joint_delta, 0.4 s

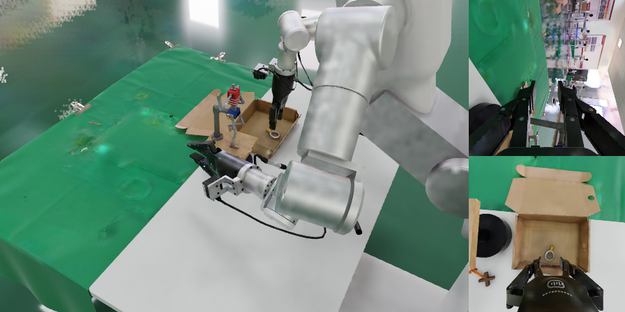R joints 41 34 -137 92 37 -83 123, 318 -222 74, 7 -2 -100, 8 -100 3, 54. L joints -3 -55 148 -94 104 47 35, 385 190 227, 91 -31 -27, 25 -11 96, 30. Camera -159 901 1033, 37 -63 -68, -86 -50 0

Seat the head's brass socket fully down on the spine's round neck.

R476487492450478561496501 L500500500500500500500499
